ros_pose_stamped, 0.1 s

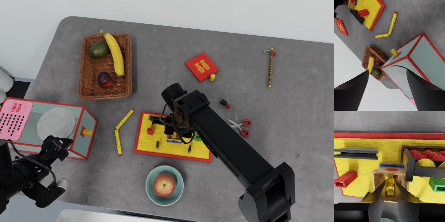R 360 -2 54, 1 15 -99, -1 -99 -15, 15. L 234 289 211, 62 -17 -77, -51 66 -55, 62. Camera 144 5 765, 38 4 -92, 11 -99 0
right_pose: {position: {x: 0.3596, y: -0.0021, z: 0.0545}, orientation: {x: -0.997, y: 0.004, z: -0.005, w: 0.075}}
right_gripper: {position: 0.0148}
left_pose: {position: {x: 0.2340, y: 0.2889, z: 0.2114}, orientation: {x: -0.354, y: 0.871, z: -0.208, w: 0.269}}
left_gripper: {position: 0.0624}

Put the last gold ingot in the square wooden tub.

right_pose: {position: {x: 0.3596, y: -0.0022, z: 0.0537}, orientation: {x: -0.997, y: 0.003, z: -0.004, w: 0.074}}
right_gripper: {position: 0.0248}
left_pose: {position: {x: 0.2338, y: 0.2889, z: 0.2112}, orientation: {x: -0.354, y: 0.871, z: -0.208, w: 0.268}}
